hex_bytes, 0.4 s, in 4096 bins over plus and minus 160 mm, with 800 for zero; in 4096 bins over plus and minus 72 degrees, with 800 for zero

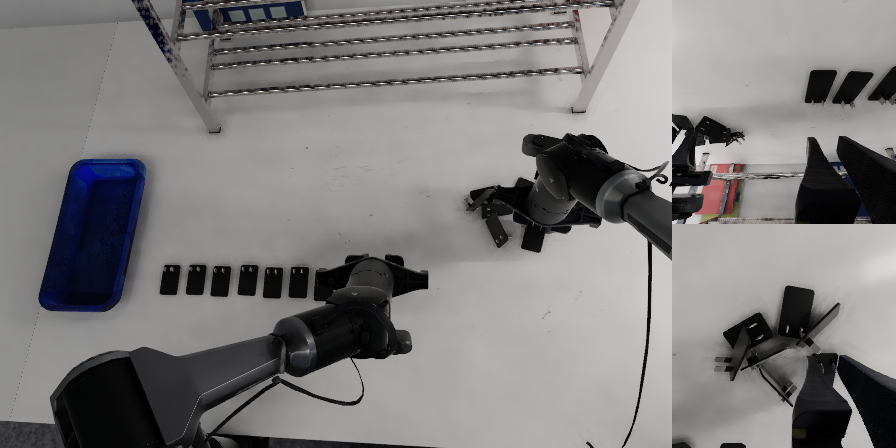R 199 801 329, 2 100 9, 94 1 -33, 28. L -45 745 253, 4 82 57, -100 0 7, 26. Camera 823, -13 91 39, 99 14 0

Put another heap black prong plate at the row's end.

8008008008028027FCEB880998C83B7AD87C4CABBB
